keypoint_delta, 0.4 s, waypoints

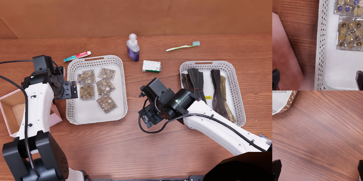R 72 737 260, -17 95 27, 83 -1 56, 90. L -299 758 341, -9 95 29, 99 4 15, 90. Camera 896, 0 91 42, 100 0 0

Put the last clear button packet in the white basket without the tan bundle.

R500500500496500498503500503 L482484457519495500509505508
